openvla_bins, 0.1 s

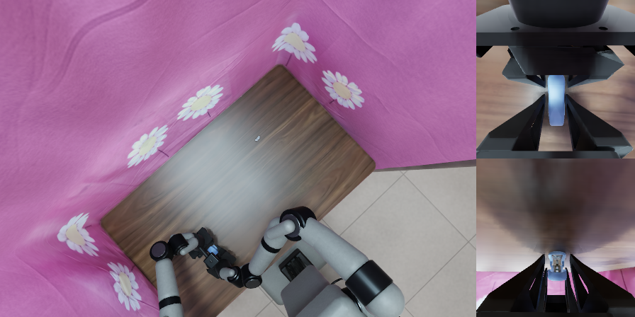R -93 371 1167, -38 -30 87, -69 72 -5, 42. L -115 346 1152, 36 40 84, -69 72 -5, 34. Camera 1205, 0 -7 -100

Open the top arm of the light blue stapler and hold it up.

127 128 128 128 128 127 96 128 128 128 128 128 128 96
